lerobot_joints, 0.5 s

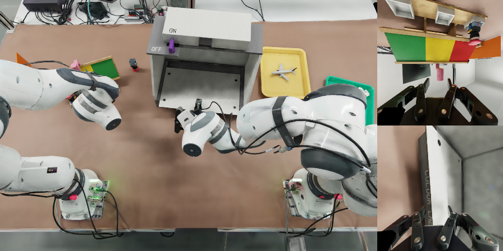R joints 77 29 -10 -118 -75 132 49, 364 -24 85, 78 -11 -62, 61 -9 79, 62. L joints 2 0 -30 -160 111 107 17, 478 531 208, 79 59 -18, -59 80 1, 53. Camera -88 16 1042, 35 1 -94, 0 -100 -1
{"right_j1.pos": 77.4, "right_j2.pos": 29.2, "right_j3.pos": -9.8, "right_j4.pos": -118.4, "right_j5.pos": -74.8, "right_j6.pos": 131.6, "right_j7.pos": 48.8, "right_grip.pos": 73, "left_j1.pos": 2.4, "left_j2.pos": 0.1, "left_j3.pos": -30.1, "left_j4.pos": -160.3, "left_j5.pos": 111.3, "left_j6.pos": 106.7, "left_j7.pos": 17.1, "left_grip.pos": 62}

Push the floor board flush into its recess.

{"right_j1.pos": 61.4, "right_j2.pos": 23.1, "right_j3.pos": -2.5, "right_j4.pos": -119.6, "right_j5.pos": -46.9, "right_j6.pos": 145.8, "right_j7.pos": 16.0, "right_grip.pos": 95, "left_j1.pos": 2.4, "left_j2.pos": 0.1, "left_j3.pos": -30.1, "left_j4.pos": -160.3, "left_j5.pos": 111.3, "left_j6.pos": 106.7, "left_j7.pos": 17.1, "left_grip.pos": 62}
